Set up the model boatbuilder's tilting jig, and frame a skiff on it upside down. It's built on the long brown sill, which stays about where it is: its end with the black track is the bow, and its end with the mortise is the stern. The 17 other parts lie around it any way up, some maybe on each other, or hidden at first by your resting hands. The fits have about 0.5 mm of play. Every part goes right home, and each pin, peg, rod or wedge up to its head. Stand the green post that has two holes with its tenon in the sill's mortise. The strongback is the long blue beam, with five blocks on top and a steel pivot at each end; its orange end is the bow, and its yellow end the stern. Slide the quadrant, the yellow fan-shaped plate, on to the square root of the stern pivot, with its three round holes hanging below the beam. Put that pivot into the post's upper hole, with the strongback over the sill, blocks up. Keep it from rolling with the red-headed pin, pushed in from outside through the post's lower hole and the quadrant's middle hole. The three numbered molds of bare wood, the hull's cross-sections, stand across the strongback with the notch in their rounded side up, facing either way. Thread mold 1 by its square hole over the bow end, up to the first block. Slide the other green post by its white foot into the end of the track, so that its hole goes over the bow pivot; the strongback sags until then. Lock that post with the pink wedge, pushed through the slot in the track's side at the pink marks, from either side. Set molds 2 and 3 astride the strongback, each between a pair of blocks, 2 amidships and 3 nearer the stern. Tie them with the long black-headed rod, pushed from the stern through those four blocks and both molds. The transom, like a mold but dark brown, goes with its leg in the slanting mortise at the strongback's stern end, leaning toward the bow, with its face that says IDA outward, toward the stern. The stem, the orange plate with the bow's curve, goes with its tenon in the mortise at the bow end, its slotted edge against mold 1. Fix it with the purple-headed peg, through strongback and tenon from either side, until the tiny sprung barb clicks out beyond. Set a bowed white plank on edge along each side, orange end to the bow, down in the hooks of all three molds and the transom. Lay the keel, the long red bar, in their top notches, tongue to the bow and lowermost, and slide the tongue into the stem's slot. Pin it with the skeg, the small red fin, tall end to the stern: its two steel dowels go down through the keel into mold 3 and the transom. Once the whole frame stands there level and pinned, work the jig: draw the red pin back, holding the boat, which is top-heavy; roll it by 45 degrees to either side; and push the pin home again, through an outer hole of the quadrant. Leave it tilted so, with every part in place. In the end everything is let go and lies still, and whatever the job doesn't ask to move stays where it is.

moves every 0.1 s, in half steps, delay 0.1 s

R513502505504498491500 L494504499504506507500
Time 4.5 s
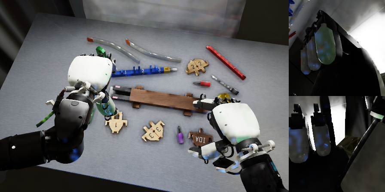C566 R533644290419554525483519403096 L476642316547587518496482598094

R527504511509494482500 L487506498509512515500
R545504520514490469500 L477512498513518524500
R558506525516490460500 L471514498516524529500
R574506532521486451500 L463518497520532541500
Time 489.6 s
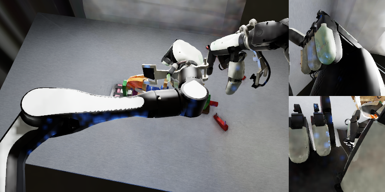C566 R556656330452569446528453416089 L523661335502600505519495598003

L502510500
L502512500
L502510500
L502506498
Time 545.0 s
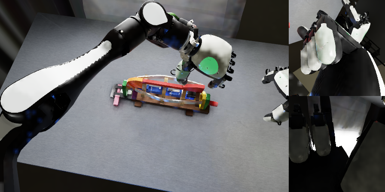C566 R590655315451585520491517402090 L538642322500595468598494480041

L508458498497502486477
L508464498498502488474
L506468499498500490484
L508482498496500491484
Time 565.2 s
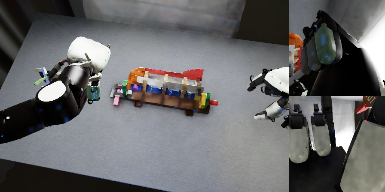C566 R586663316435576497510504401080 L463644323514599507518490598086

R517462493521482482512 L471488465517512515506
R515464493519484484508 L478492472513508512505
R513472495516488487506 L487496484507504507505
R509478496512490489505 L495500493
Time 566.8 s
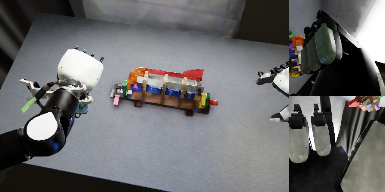C566 R590655315447585502525518405089 L458642318506598517524482595088

hold
hold
hold
hold
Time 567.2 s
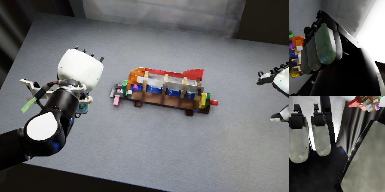C566 R590655315447585502525518405089 L458642318506598517524482595088

done
